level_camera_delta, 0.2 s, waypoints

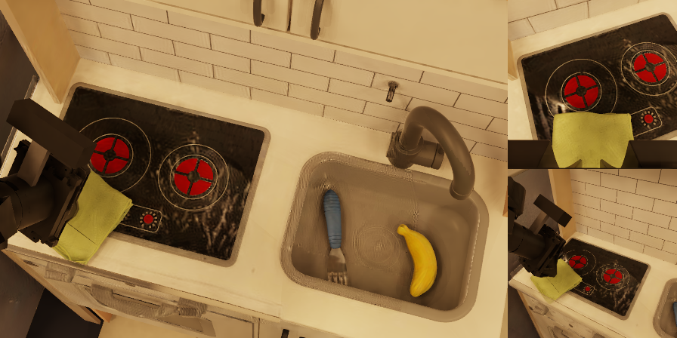R -229 867 281, 34 79 51, 82 2 -57, 19. Camera 915, 0 93 36, 100 0 0

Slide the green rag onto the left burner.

R501537493497499500493
